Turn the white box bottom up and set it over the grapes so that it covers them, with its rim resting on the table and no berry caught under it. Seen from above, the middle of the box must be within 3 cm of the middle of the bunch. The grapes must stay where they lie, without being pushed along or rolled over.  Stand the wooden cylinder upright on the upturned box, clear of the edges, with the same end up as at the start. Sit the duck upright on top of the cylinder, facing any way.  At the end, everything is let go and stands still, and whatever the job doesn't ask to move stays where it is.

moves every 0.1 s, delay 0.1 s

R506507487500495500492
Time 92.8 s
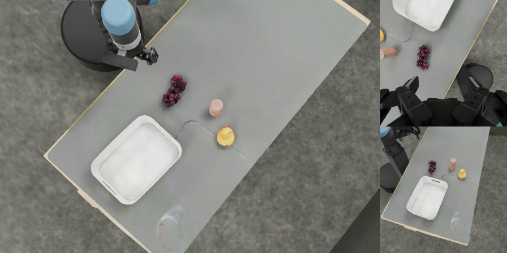C581 R461788353501600499404501528085

R512515474500489501492
R520525459500479502482
R523528453500473503489
R523529452500469503481
R521528455500468503490
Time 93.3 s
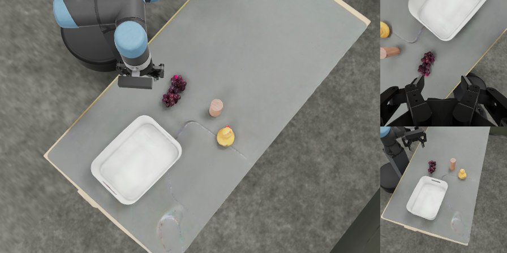C581 R468797336498600498400498497065

R519528459500468503482
R519529460500468503491
R518533461500468503490
R518537462500468503500
R515545464500470503500
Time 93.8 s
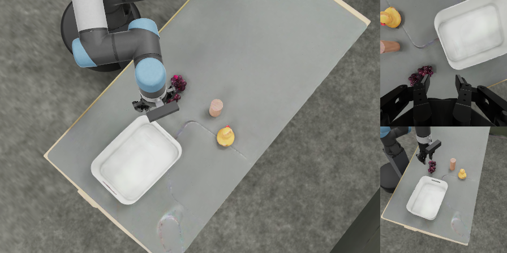C581 R476811318496600496414494449045

R513549468500472502500
R508550477500480502500
R505548486501487501500
R501531496501496501500
R500516500
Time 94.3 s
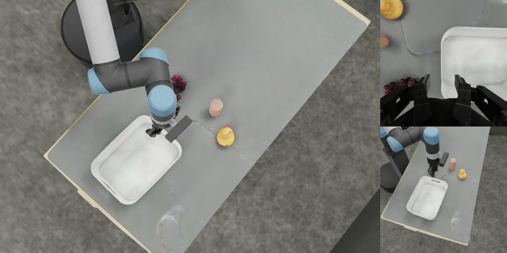C581 R480830307495600494432492427045

R500503503
R500503503
R500503503
R500502502
hold
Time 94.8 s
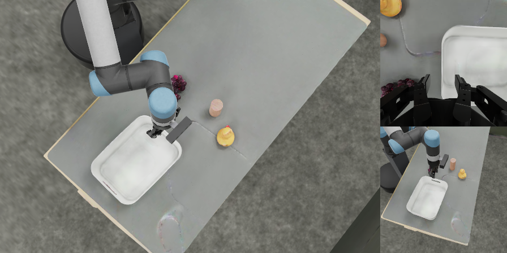C581 R480831308495600494432492427045

hold
R499517499
R498532498
R497543498
R497541498
R498534498
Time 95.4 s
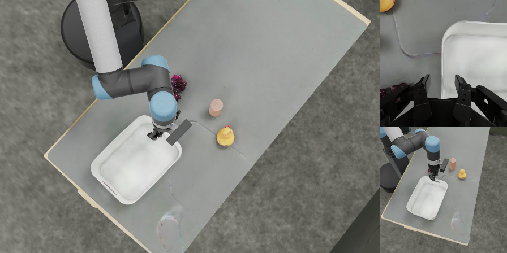C581 R479843307495600494432492427045

R498527498
R499514499500500500483
R499506500500500500483
R499500500500500500470
R499500500500500500484
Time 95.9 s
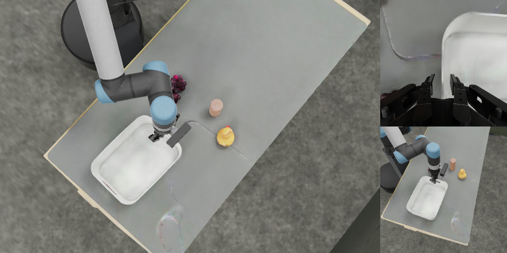C581 R479850307495600494432492427027

R499500499500500500474
R500499500500500500488
R500499500500500500490
hold
hold
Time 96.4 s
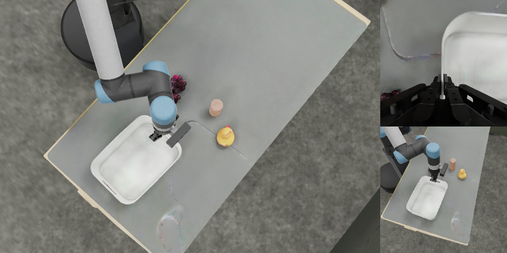C581 R479850307495600495432492427003

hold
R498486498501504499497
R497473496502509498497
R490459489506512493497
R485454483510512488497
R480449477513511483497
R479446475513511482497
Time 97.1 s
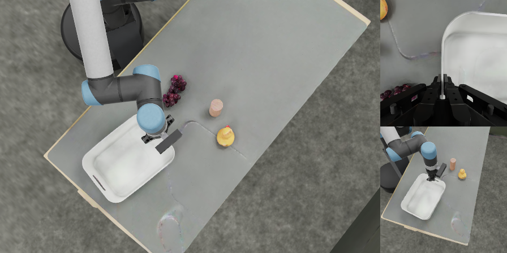C581 R475837304504600505422506437003

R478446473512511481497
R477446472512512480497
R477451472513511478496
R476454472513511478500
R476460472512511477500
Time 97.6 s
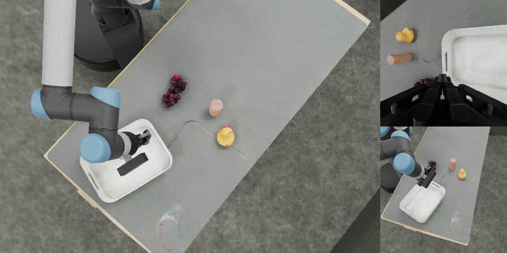C581 R464811291540589522422546458001

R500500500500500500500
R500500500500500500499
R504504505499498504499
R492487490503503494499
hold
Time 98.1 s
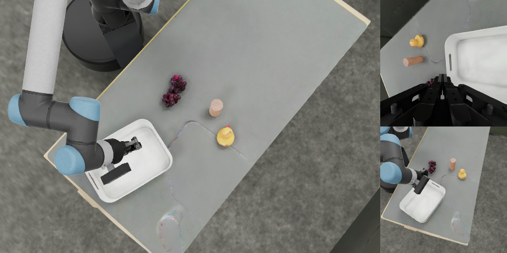C581 R461808289547585524423553463001

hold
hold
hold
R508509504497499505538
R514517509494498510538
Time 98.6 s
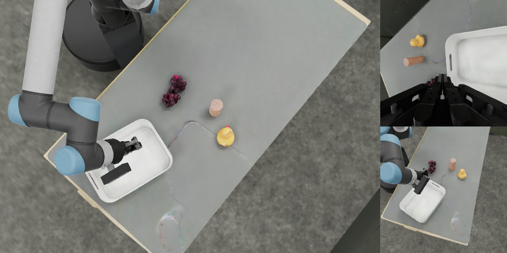C581 R462808289546586524423552462003

R520524515490497517540
R520524516487496520525
R521525516486496523515
R520524515486495524500
R519525514487496523500
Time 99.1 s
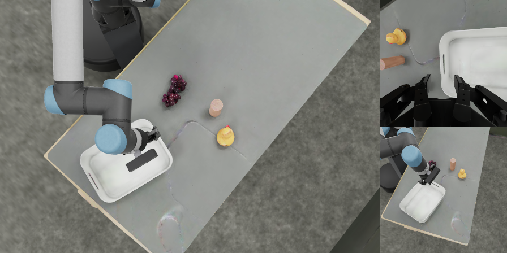C581 R471820295516598509415518451045

R518525515487496521500
R515526512491497515500
R512525510494498510500
R506515505497499504500
R503507503
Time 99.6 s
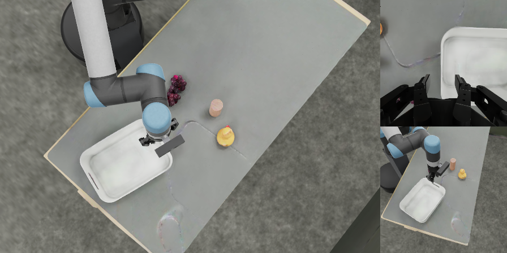C581 R477831300494600496416493447045

hold
hold
hold
R499516501
R497531501
R497542500
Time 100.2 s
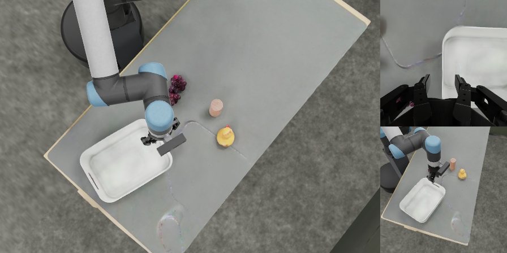C581 R477836300494600495416492447045

R496541499
R497534499
R497528500
R499515500501500500483
R499508501501500500483
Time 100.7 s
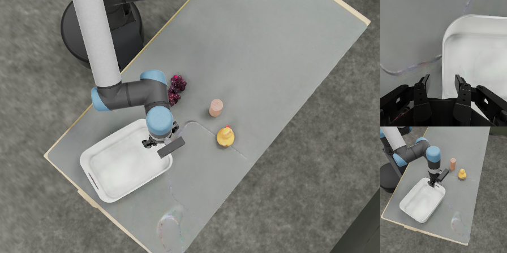C581 R476850300494600495416492447043

R499502500501500500469
R499501500500500500484
R499500500500500500474
R499500500500500500488
R500500500500500500488
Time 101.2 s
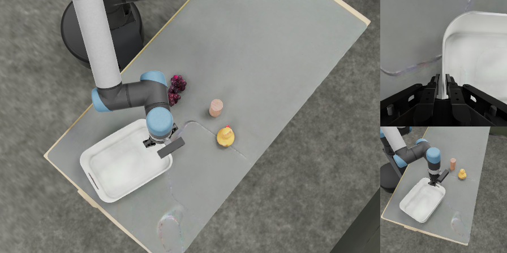C581 R476850300494600496416493447008

hold
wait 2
R500485500501504499497
R500470500502509498497
R501452500506511490497
R502445500509509483497
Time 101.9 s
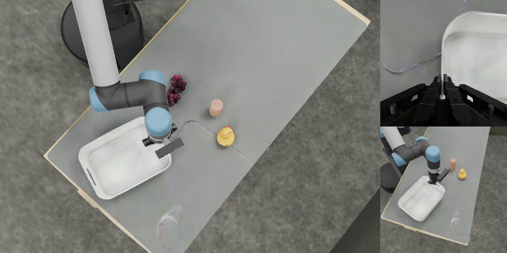C581 R476842300497600500412497454003

R493440494511507477497
R485439488511506476497
R473441480510506475497
R468443477510506474497
R461448474509506474497
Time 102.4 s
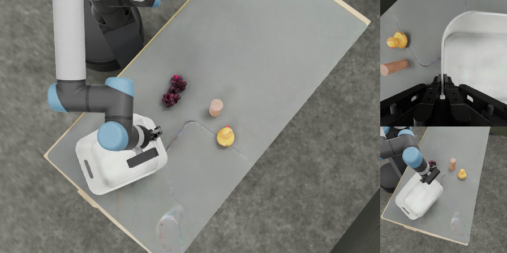C581 R468817295535593515414538465003

R459453473510505474497
R457461471509505474497
R457466470509505474497
R456472469508505473497
R455476469508504473497
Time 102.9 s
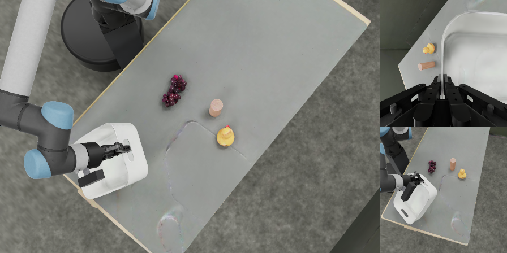C581 R450799283570568522435574480003

R454483469508504473497
R455488470508505473497
R459496473508505473497
R462501474507505473497
R476508484506503478497
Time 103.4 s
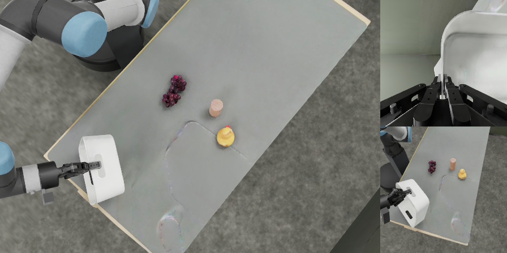C581 R431793271593529523471596493003

R488510492504502482497
R499507499502501491497
R499503499501501496497
R499500499500500500533
R499500500500500500533
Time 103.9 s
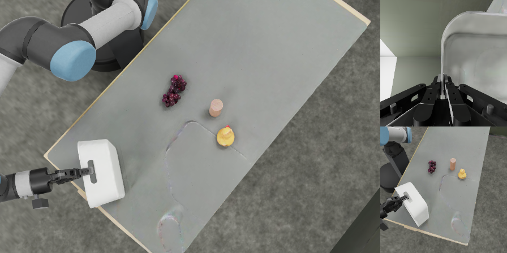C581 R428796269597514521486599497004

R499500500500500500532
R500501500501500500518
R500499500500500500505
hold
hold
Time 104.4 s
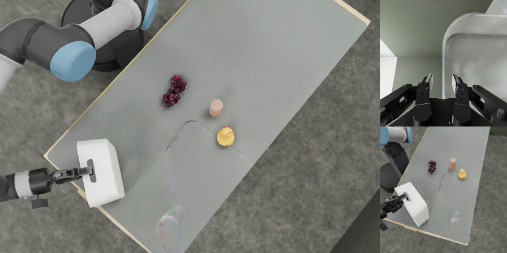C581 R427796269597514521486599497036

hold
hold
R486498497500500500506
R473497493500500500506
R459491490498500508505
R456486490496500516500
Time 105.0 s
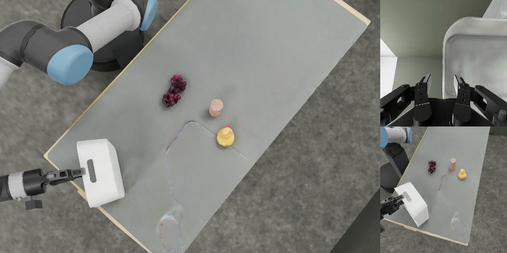C581 R420794267596516521484599496042

R470476494494500525500
R487468498493500529500
R506467502493500532500
R512470503492500533500
R521482505492500532510
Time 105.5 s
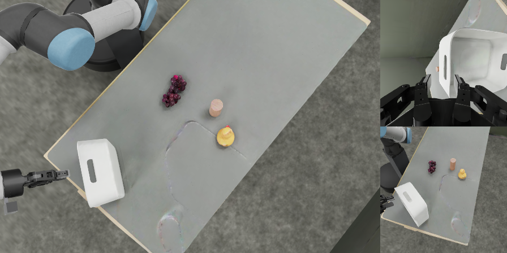C581 R414783265580558518444582488042

R525490507492499532510
R528501508493500532516
R528504508493500533507
R529507508492500532513
R530507508492499532507
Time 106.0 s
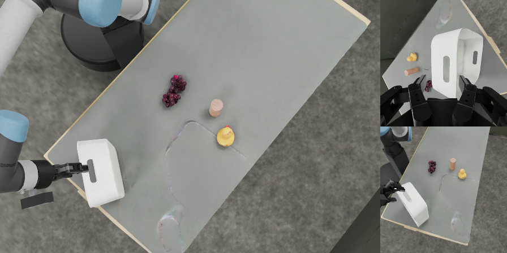C581 R425783268541591510412542480060

R532510509492499532508
R533512509492500532500
R526520508493500527500
R520525506495500522500
R509519503497500512500
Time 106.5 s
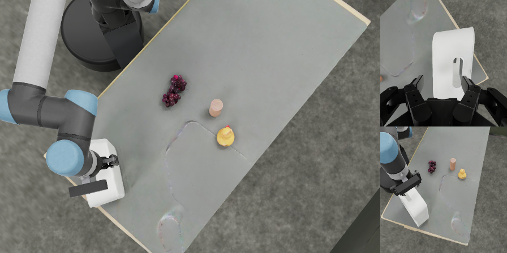C581 R437790271497600499403497477068

R505508502499500505500
hold
hold
hold
hold
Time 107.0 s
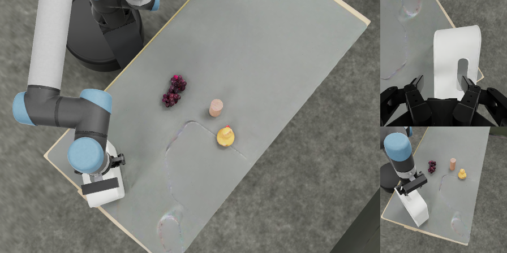C581 R438792272493600499403493477068

R500505499
R501510498
R500514498
R500516498
R500517499
R500518499
R500518500
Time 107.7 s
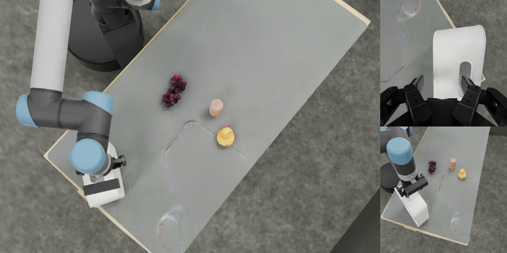C581 R438798271493600498403493477068

R501518500
R499513500
R497508499
R495504498501500500486
R495504498501500500486
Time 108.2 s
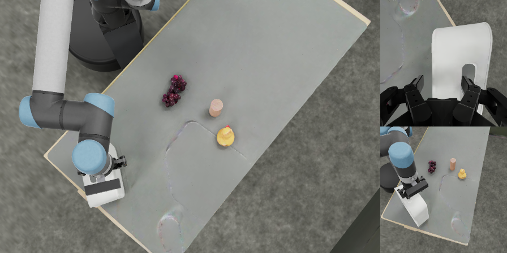C581 R438801271493600498403493477066

R496503499500500500460
R497503499500500500460
R498503499500500500460
R498503499501500500460
R499502500501500500460
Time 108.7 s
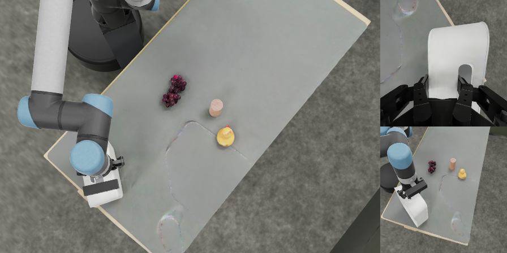C581 R437801270493600498403493477046

R499502500501500500460
R499502500
R499502499
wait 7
R501487500501498496490
R501473501502496492490
R501456501505490486490
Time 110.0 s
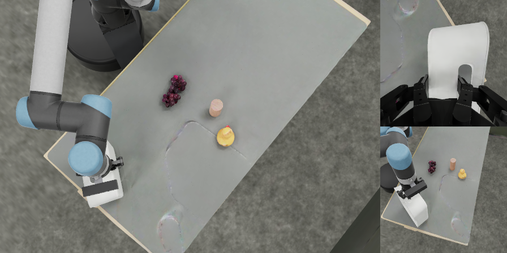C581 R437800270495600499403495476046

R501449501506486482490
R509452510507483479490
R517461520508483479490
R524474530510483481490
R526479533510482482490
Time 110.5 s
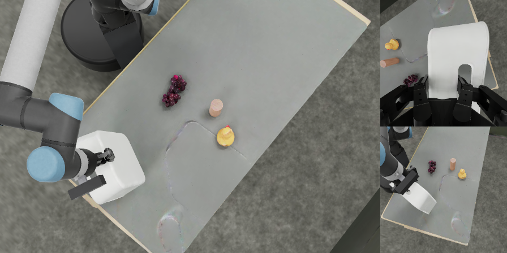C581 R442780277525596514416529455046

R528491536511483482490
R529497538512483482490
R529506539513484483490
R530511540514483484490
R531518541515483485490
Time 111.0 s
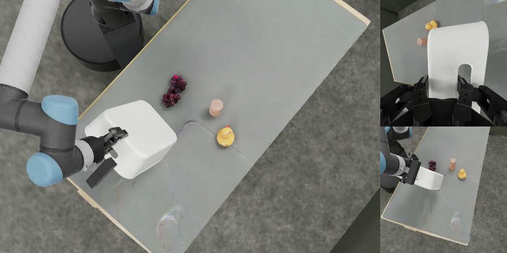C581 R454780294542581541441558444046

R532521541516483485490
R531526541517484486490
R531529540518485487490
R529536540519486488490
R528540539520486488490
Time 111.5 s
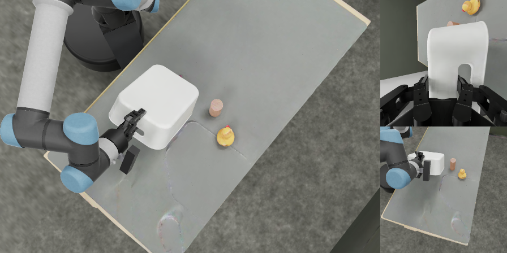C581 R466790310544560567467580450046

R525550535520488489490
R523556532521489490490
R515564520520493491490
R508567511520497491490
R502567502517500492490
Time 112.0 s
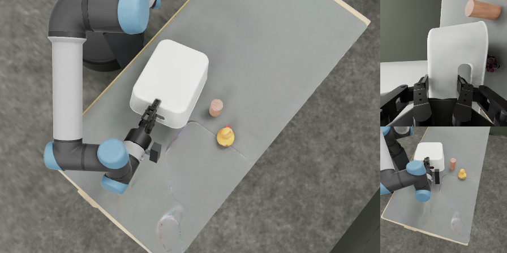C581 R476814323539529588488596474046

R501565502516500493490
R501554501510500496490
R501546501506500498490
R500532500501500500514
R500525500501500500505
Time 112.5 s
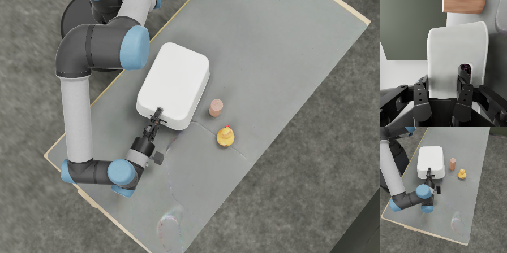C581 R476841323540510591496600491046

R500517500500500500514
R500515500500500500508
R500513501499500500517
R501513501500500500508
R501508502500500500507
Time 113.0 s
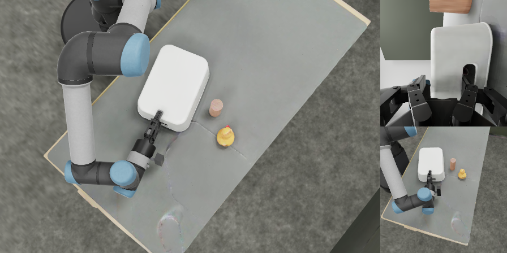C581 R476847323540511591496599490068

R501504501
hold
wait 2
R499501497
R498502494
R495503487
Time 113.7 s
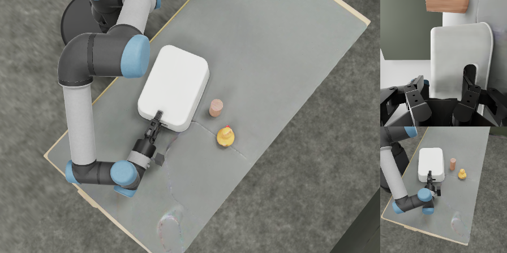C581 R476848323540511591496599490068

R492503482
R490504479498500501500
R490505479496500502500
R488504473497500502500
R485502467
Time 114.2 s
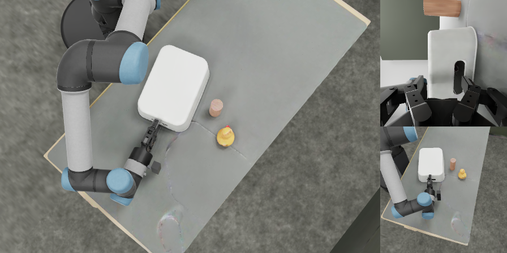C581 R472850314540515590494599487068

R483486462497500502500
R482471462493501503500
R500457481485502508500
R517453500479503512500
R536463518474504515500
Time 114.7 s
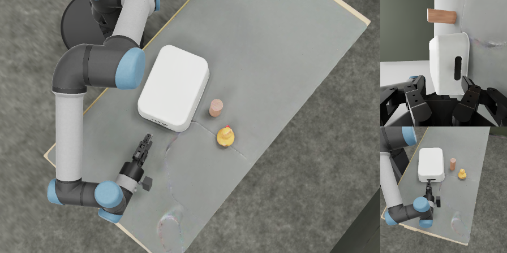C581 R470839303540531586485595473068

R541476519473504515500
R544489521474504514500
R544492521474503515500
R542495521474503515500
R542495521473504515500
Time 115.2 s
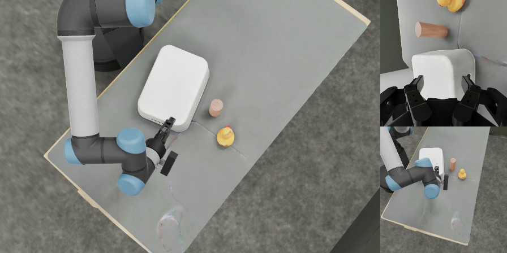C581 R489833311532571563463571440068

R541496520473504514505
R542495521474504514505
R544496522474503515506
R545495523474504515500
R547496523475503514500
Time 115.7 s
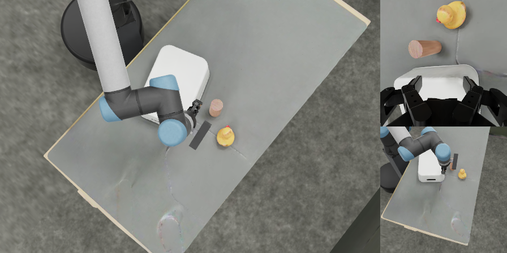C581 R508833320515595528446531422075

R548497524477503513500
R544501522481502510500
R538504520485502508500
R521503512492501504500
R509502506497501502500
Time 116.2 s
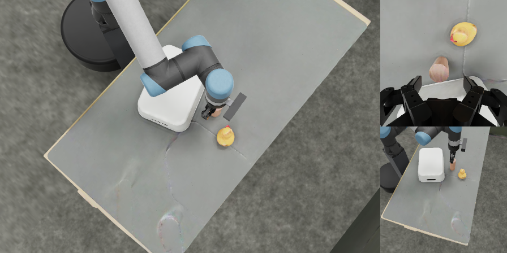C581 R526834329500600500441500419075

hold
hold
hold
R499511500
R499522500
R499529500
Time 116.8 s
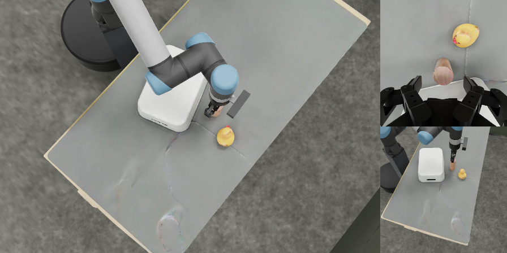C581 R526836329500600500441500419075

R500528500
R500524500
R500521500
R499511500500500500491
R499505500500500500491
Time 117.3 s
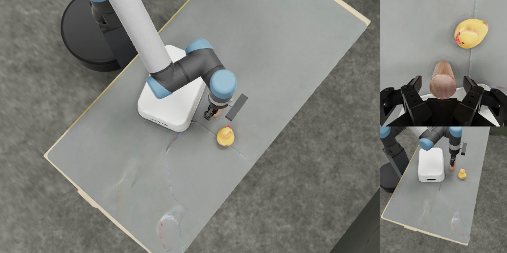C581 R526847329500600500441500419074

R499501500500500500479
R500500500500500500486
R500500500500500500460
R500499500500500500460
R500499500500500500460
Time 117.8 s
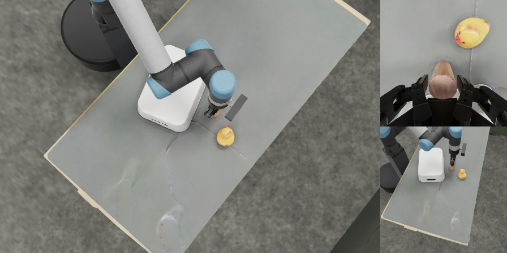C581 R526847329500600500441500419041

R500500500500500500460
R500500500500500500460
R500500500500500500460
R500485500
R500470500
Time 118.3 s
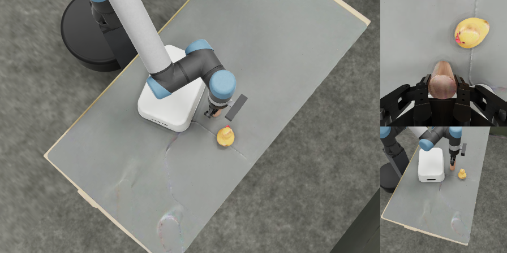C581 R526847329500600500441500419041

R498447501500506500490
R496436502500512500490
R481433509499520500490
R468438515499524500490
R450459524499527500490
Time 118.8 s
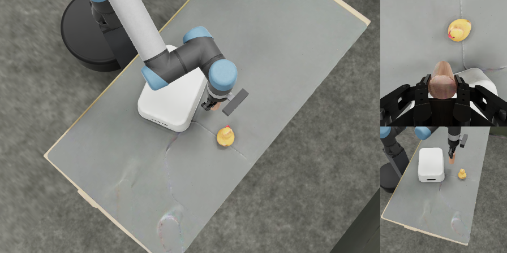C581 R520822333499600501426500433041

R443476528499527500490
R441492529499525500490
R446494527499522500490
R454497523500517500490
R459499521500513500490
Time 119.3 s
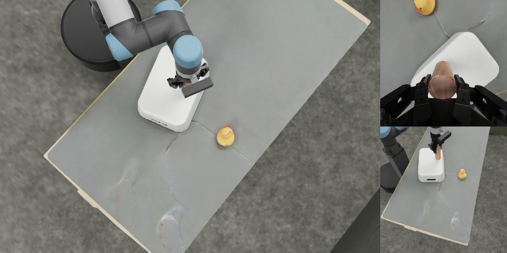C581 R496816345499600501407500464041

R469505515499509500490
R476510511499507499490
R488509505499504500490
R495503502
hold
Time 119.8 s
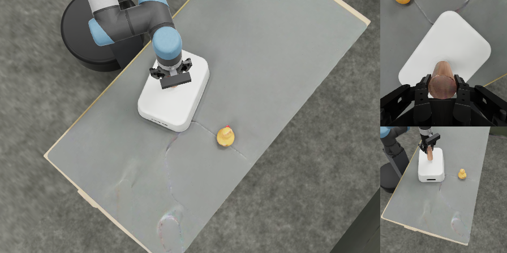C581 R487819350499600500404499474041

hold
hold
R500505500
R500512500
R500515500
R500513500
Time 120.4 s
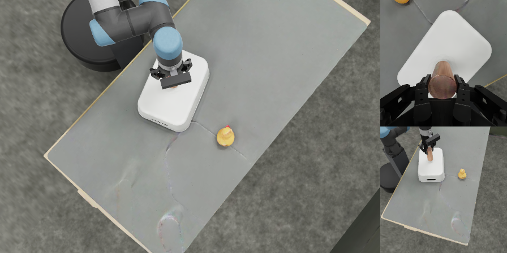C581 R487821350499600500404499474041

R500507500
R500503500
R500501500501500500529
R500501500501500500529
R500501500501500500529
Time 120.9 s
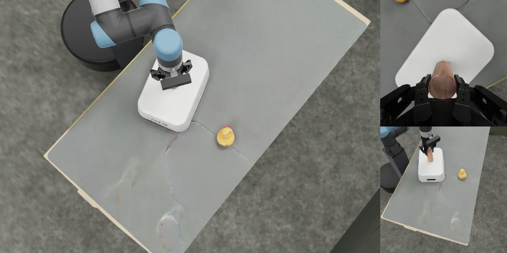C581 R487823350500600500404500474050

R500500500500500500521
R500500500500500500508
hold
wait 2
R500486500500500500508
R500471500500500500508
